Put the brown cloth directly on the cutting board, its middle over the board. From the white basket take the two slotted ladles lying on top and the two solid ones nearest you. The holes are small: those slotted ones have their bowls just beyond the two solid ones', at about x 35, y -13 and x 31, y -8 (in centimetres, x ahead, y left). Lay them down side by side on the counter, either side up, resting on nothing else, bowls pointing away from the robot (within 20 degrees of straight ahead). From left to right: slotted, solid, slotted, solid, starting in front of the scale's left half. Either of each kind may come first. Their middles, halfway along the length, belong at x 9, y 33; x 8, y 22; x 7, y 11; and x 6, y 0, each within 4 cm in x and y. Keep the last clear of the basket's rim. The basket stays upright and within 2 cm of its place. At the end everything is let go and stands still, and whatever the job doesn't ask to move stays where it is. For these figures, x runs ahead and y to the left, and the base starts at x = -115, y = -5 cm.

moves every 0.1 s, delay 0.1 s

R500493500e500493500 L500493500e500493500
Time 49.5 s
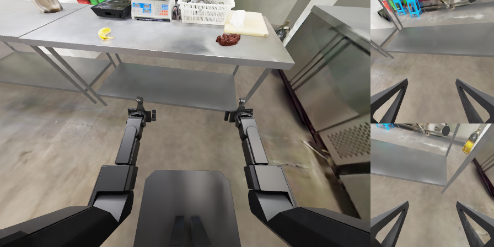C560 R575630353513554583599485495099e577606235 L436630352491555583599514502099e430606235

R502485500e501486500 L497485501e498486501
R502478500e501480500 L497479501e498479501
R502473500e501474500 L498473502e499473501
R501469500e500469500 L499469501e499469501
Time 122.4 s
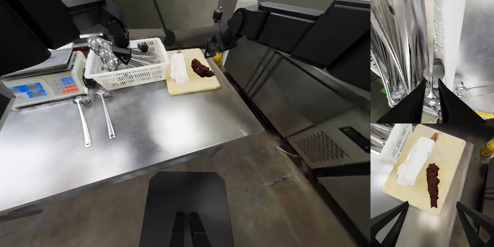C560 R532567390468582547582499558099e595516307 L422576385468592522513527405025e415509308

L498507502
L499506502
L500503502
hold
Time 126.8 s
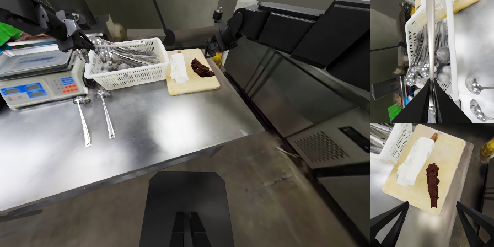C560 R532567390468582547582499558099e595516307 L404554371519573565513564424007e374511268

L496501471501514510494
L495501469501515511494
L497498468501515511494
L497498469502515511494
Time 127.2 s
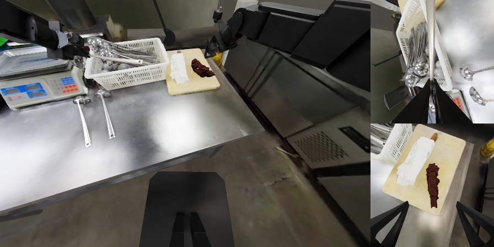C560 R532567390468582547582499558099e595516307 L401557360520576562488565424007e370510260

L498500469502516511494
L497501468501516511494
L495501470501515511494
L495501472502515511494
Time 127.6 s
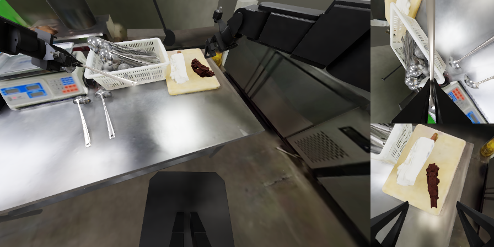C560 R532567390468582547582499558099e595516307 L398559348521579558462561431007e367508250

L492505474502515511494
L489506475501515510494
L485509476499515509494
L482510477498514507494
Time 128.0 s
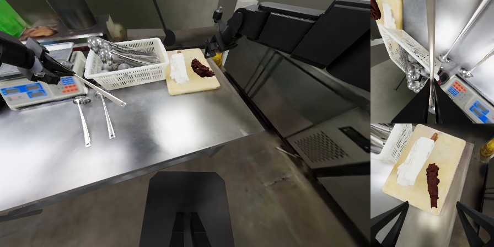C560 R532567390468582547582499558099e595516307 L393562339521581554438554443007e365508242

L476514478493511503494
L471516480490509501494
L470514488492505501494
L466515491492503500494
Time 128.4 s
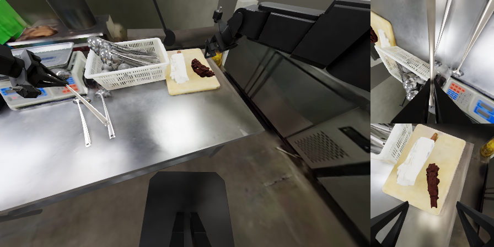C560 R532567390468582547582499558099e595516307 L387567331527587542425546453007e364508237

L464519490491505500494
L460522491490504501494
L461522493490504501494
L462521495491504501494
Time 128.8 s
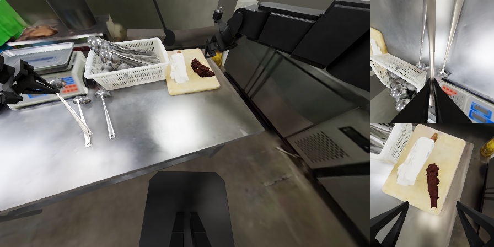C560 R532567390468582547582499558099e595516307 L375573326530591528420541456007e364508238

L465522498490505501494
L478515502493503501494
L475515502494503501494
L473518498493507500494e504510523
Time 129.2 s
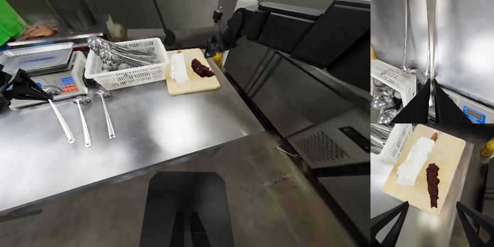C560 R532567390468582547582499558099e595516307 L364579324532593516416536459007e365509244

L468521498491504502494e505511526
L470518500492503501494
L473514502494504501494
L480512503496501501494
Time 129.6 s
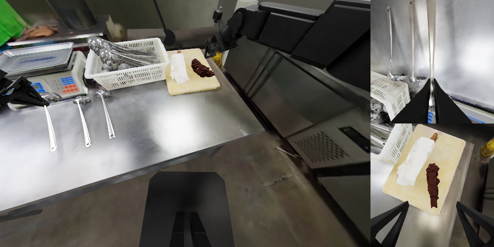C560 R532567390468582547582499558099e595516307 L354586321533595502412531465007e367513252

L485515500496500501494
L489515500497501500494
L493514501
L498512503
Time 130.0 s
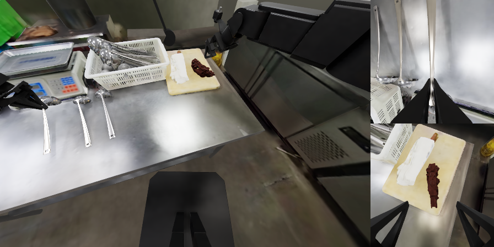C560 R532567390468582547582499558099e595516307 L348591320532595497410529466007e369516258

L500511503e505500513
L501512503e506500513
L500508503498501502494
L501501509
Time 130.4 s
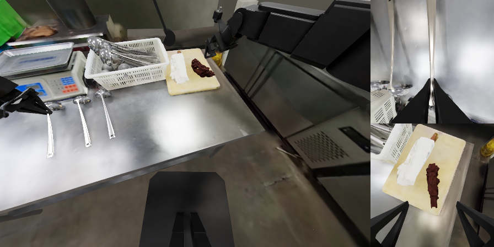C560 R532567390468582547582499558099e595516307 L347597319532595495411528465007e370517262

L501503508
L501506506
L502506506
L503505503500500500520
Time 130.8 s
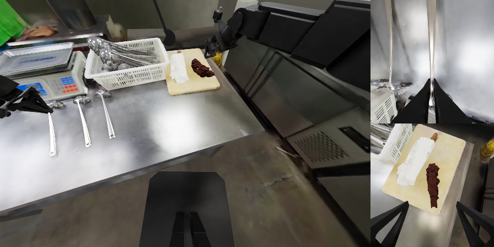C560 R532567390468582547582499558099e595516307 L347597320532595496411528466007e371518263

L502503504500500500520
L503501504500500500517
L503501503
L503501503
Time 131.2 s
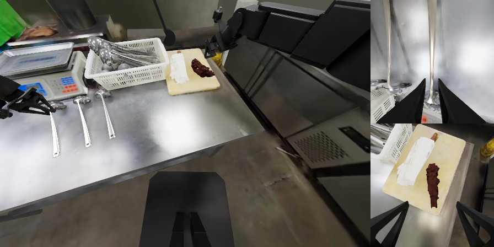C560 R532567390468582547582499558099e595516307 L347598320531595497411528465025e371518263

L502501503e503499506
L502501503
L503500504
L504496508
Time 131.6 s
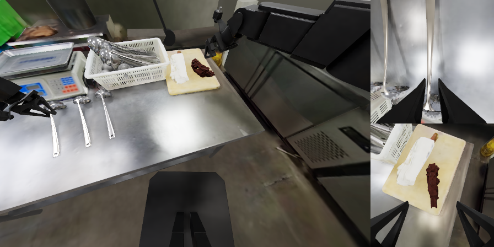C560 R532567390468582547582499558099e595516307 L347600319531595495411528464025e371518264

L504497508
L503497507
L503497507
L503498507
L504498507
L504498507
L504498507
L503497507
L503497507
L504498507
L504498507
L504498507
L503497507
L503497507
L504498507
L504498507
L504497507
L503497507
L503497507
L503498507
L504498507
L504498507
L504498507
L500489506
L496480505
L495474506
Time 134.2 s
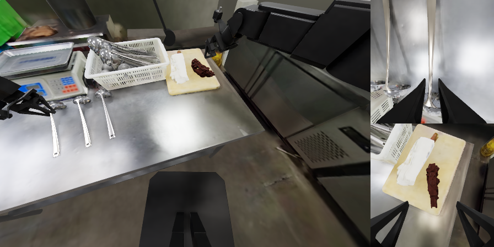C560 R532567390468582547582499558099e595516307 L347598319532595495411528465026e371517263

L493473504503498501500
L504476508509493501500
L514480508514489501500
L525482505515490500500
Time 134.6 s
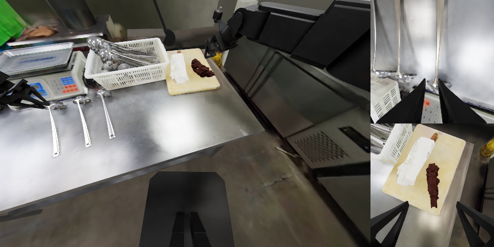C560 R532567390468582547582499558099e595516307 L347590324529595505413529460026e370513259

L532483509515491500500
L537482513516493500500
L538481512516492500500
L535481510516491500500
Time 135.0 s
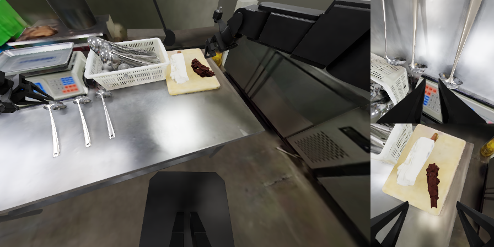C560 R532567390468582547582499558099e595516307 L355585328523593530420535452026e365509245

L534481510516491500500
L533482511516490500500
L533482513516491501500
L533482515513490499500
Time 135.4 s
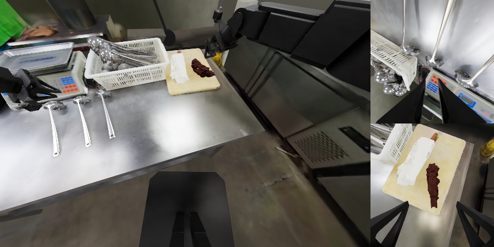C560 R532567390468582547582499558099e595516307 L366580333513583554428545448026e364508237

L534482518511490496500
L525485515508495497500
L524485519506495496500
L526485527506491494500
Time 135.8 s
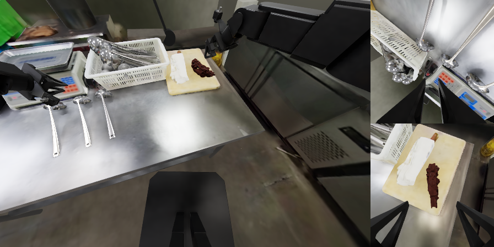C560 R532567390468582547582499558099e595516307 L373575338506575565439555443026e364508237

L532483531507494495500
L533483531507494495500
L528484530507491494500
L527485529506492494500
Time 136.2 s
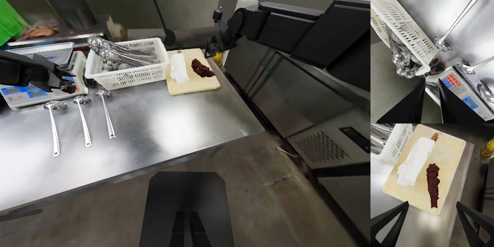C560 R532567390468582547582499558099e595516307 L382571348501569572452564440026e365509244

L528487529506492494500
L526487529506490494500
L523490525505492495500
L523493525505491494500
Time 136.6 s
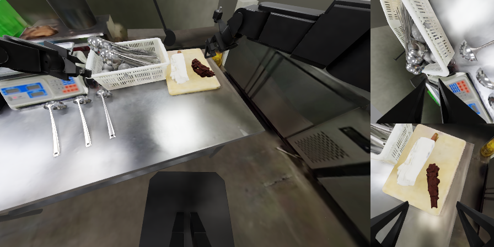C560 R532567390468582547582499558099e595516307 L392565358496562578466573440026e368510253

L522493526506488492500
L520494523505492495500
L524495523498493499500
L522495523493490501500
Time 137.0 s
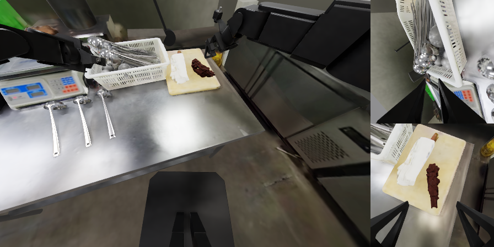C560 R532567390468582547582499558099e595516307 L399562366489558580480578441026e371511263

L523490525496494501500e518504535
L525483527495494502500e523500538
L521488525490489504500
L519494523492493504500
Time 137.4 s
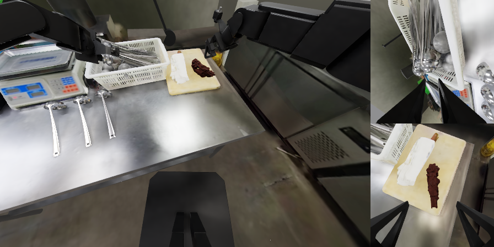C560 R532567390468582547582499558099e595516307 L407561373476567571486570430026e378512276

L526487525493493503494
L519491521488488506494
L512491520493492504500
L521492521493494502500
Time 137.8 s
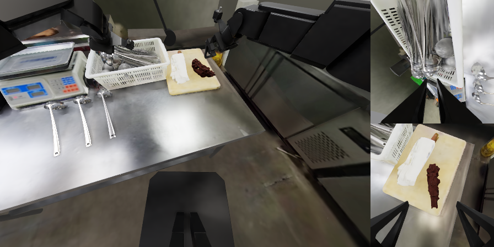C560 R532567390468582547582499558099e595516307 L416559380464574557491558419020e391509291

L514495517488489506500
L510497524489488506500
L517499526491492504500
L498510520495493503500
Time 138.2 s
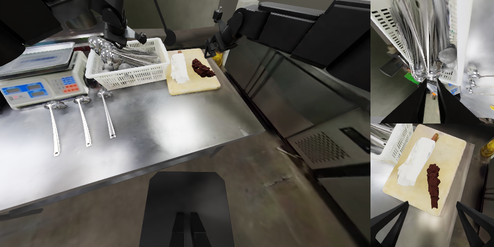C560 R531566388468582547581499559099e595514305 L423557383454579542497545411020e407505299

L485514517499494501500
L485516511500497500500
L489510505
L495512503
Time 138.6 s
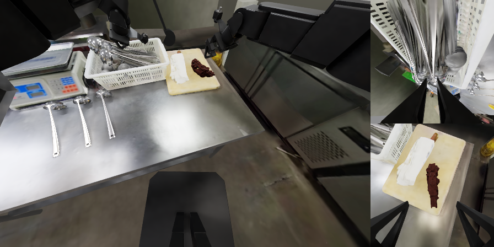C560 R532567390468582547582499558099e595516307 L420562393452579539500544410020e416506308

L498513504
L497514504
L497513503
L497510502
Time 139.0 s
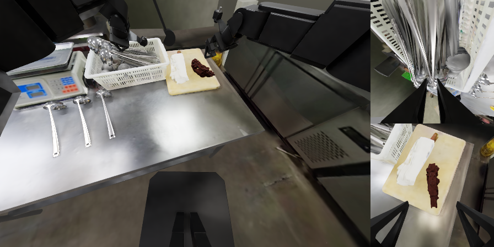C560 R532567390468582547582499558099e595516307 L419565395452579539500544410020e417507309

L499508502
L499508502
L499509502
L499510502
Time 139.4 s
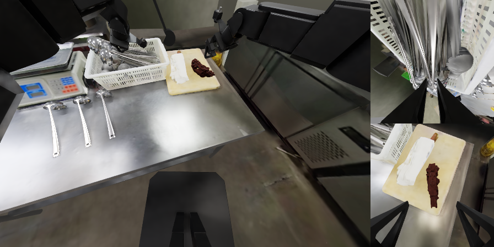C560 R532567390468582547582499558099e595516307 L417567395452579538500544410020e418508309

L500508501
L501506500
L502504500
L502504500
